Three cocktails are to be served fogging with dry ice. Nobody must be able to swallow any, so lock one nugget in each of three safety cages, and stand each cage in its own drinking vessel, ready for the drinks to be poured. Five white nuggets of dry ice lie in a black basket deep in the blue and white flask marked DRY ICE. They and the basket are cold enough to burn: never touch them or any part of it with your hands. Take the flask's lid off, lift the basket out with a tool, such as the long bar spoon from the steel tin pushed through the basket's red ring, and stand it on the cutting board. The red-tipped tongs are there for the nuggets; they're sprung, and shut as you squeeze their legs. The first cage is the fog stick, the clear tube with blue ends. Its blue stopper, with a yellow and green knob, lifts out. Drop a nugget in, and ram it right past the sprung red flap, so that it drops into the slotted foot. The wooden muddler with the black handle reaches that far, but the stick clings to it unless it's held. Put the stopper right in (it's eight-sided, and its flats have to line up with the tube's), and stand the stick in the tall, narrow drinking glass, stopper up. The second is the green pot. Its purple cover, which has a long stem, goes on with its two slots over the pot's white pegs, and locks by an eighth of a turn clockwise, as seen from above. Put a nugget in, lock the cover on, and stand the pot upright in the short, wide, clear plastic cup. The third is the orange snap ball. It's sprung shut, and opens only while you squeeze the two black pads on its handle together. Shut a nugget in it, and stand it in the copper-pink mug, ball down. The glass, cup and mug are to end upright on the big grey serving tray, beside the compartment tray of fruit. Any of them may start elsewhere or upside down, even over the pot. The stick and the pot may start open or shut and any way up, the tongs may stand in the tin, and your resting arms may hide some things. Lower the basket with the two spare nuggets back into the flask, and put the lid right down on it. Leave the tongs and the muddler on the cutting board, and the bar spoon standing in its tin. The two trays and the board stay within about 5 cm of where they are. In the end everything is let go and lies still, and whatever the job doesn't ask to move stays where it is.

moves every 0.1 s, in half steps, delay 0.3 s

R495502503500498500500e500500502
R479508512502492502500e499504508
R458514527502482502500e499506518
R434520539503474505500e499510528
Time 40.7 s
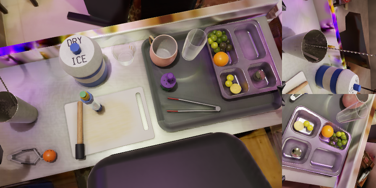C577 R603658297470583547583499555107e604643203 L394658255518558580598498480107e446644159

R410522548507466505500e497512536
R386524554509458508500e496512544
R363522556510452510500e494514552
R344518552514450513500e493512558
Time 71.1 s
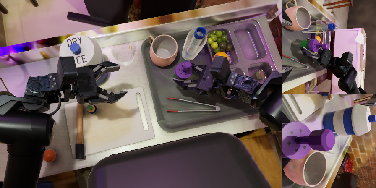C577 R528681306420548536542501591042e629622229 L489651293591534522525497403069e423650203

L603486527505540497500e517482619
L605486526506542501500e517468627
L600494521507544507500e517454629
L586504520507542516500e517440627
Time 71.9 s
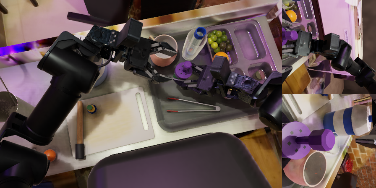C577 R528681306420548536542501591042e629622229 L524649301590536475473500404069e429639242

L500516524507512520500e509448549
L497510518504506513500e505468527
L497504508e502486511
hold
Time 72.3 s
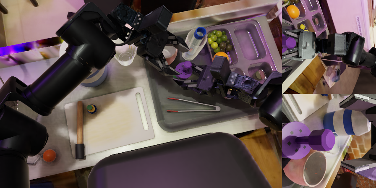C577 R528681306420548536542501591042e629622229 L528653306579551465460500408069e431627256

hold
hold
hold
hold
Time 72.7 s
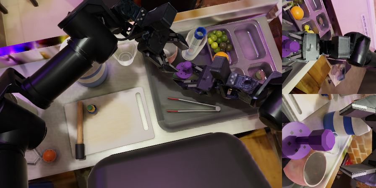C577 R528681306420548536542501591042e629622229 L528653307577553464459499409069e433625259

hold
L513512494e509506498
L538532483e521516496
L549538475e527520495
L530524481e517514495
L509508494
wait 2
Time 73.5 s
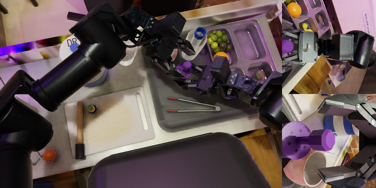C577 R528681306420548536542501591042e629622229 L534658304577553464458499409069e435627259

hold
L502500500500500498460
L502500500500500498460
L500500500500500500460
L500500500500500500468
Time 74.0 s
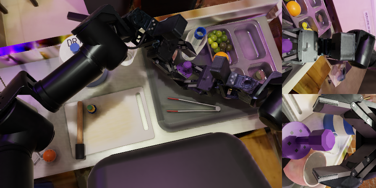C577 R528681306420548536542501591042e629622229 L534659304577553464458499409059e436627258

L500500500500500500480
L500500500500500500486
L500500500500500500486
L500500500500500500486
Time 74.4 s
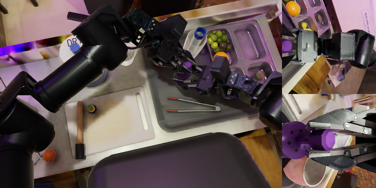C577 R528681306420548536542501591042e629622229 L534659304577553464458499409022e436627258

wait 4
L500500500500490500490
L502498502500480500490
L500498502500470500490
L500500502502466498490
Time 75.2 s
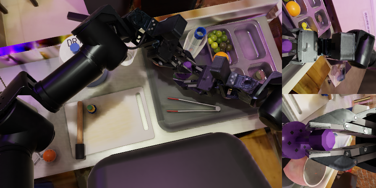C577 R529681306420548536542501591042e629622229 L534659304578553467461499408022e435628257

L500500500502464498490
L500498500500462498490e473518469
L498498500500462500490e479518470
L498498500502464500490
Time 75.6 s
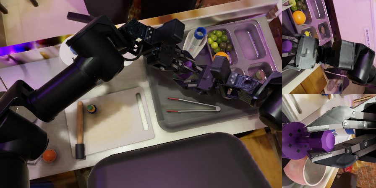C577 R529681306420548537542501591042e629622229 L535659305584553486484500401022e430632252

L498498500502464498490
L498498500502464498490
L498498500500464498490
L500496502500462498490
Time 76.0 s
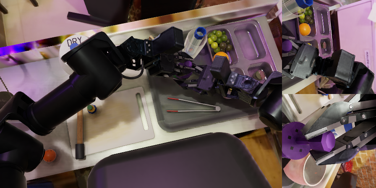C577 R529680306420548537542501591042e629622229 L534659305584553511512501401022e428637245

L500496500500470500490
L500496500500480500490
L502490498500490498490
L502482498
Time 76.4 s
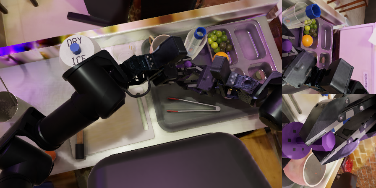C577 R528680306420548536542501591042e629622229 L534659306579553531536502407022e431643238

L502468498e495488517
R504502503 L504458501e495484526
R504504503 L504458501
R504502503 L504468501
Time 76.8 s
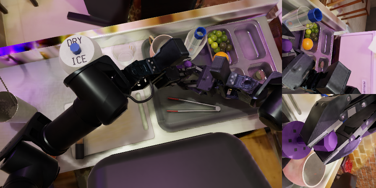C577 R528680306419547536541501591042e629622229 L534657306577553535541501409022e434645237

L500484500
L502490500
hold
hold
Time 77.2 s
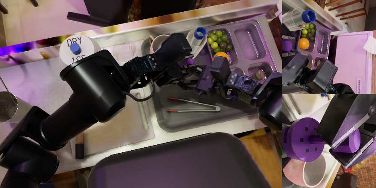C577 R528680306420547536541501591042e629622229 L534651306578552535540501408022e434643240

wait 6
R502504502500504500490e500500500
R505510507500514502490e500500498
R511520508500524502490e501500494
R519530508500534502490e501500492
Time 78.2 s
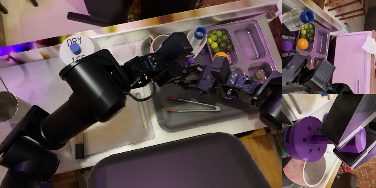C577 R529681307420547538543500590042e629622229 L535651306578552535540502408022e434643240

R529538505498540502490e502498490
R540546501496544499490e502498490
R549546497495544495490e502498490
R549544489495538495490e501498492
